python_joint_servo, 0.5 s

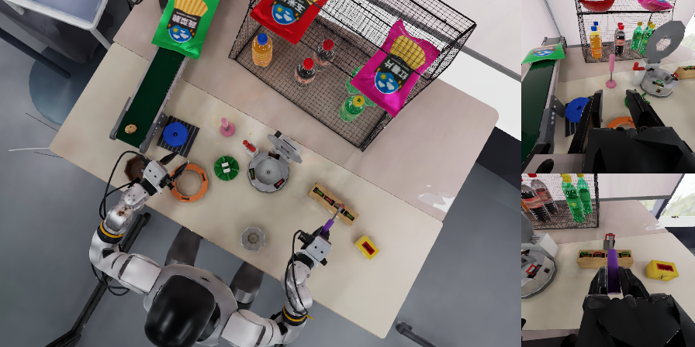R joints -7 -33 -19 -43 78 67 -52, 298 -226 124, 84 -15 -52, -17 -98 0, 16. L joints 10 43 31 -41 -53 50 -10, 288 221 152, 91 -26 -31, -28 -96 0, 33. Camera 263 -42 1268, 8 4 -100, 47 -88 0
right.servo_j([-0.120, -0.576, -0.332, -0.750, 1.363, 1.176, -0.911])
right.gripper.move(0.016)
left.servo_j([0.178, 0.748, 0.549, -0.719, -0.932, 0.866, -0.172])
left.gripper.move(0.033)

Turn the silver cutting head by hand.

right.servo_j([-0.053, -0.562, -0.268, -0.732, 1.179, 1.092, -0.777])
right.gripper.move(0.000)
